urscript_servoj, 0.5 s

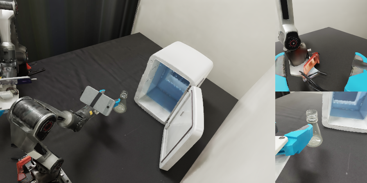R joints 12 78 -16 -2 -42 139, 365 -94 113, 83 47 -29, 49 -87 0, 81. L joints -30 91 -27 -1 -47 143, -101 -151 140, -20 -96 -18, -97 23 -12, 133. Camera -32 -649 851, 52 51 -69, 82 -50 26
servoj([0.2078, 1.3647, -0.2787, -0.0337, -0.7381, 2.4197]) # right
rq_move(100) # right
servoj([-0.5229, 1.5802, -0.4795, -0.0259, -0.8265, 2.4939]) # left
rq_move(0) # left

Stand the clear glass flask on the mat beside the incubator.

servoj([0.1171, 1.3735, -0.2953, -0.0794, -0.7251, 2.4524]) # right
rq_move(97) # right
